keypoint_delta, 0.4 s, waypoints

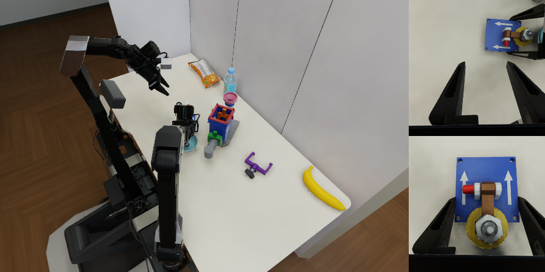R -81 800 732, -1 63 78, 100 0 2, 80. L -161 659 805, 57 82 6, 11 0 -99, 53. Camera 831, 0 77 64, 100 0 0

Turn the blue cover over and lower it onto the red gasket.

R504435508547438540466438535 L500500500501500495499500506
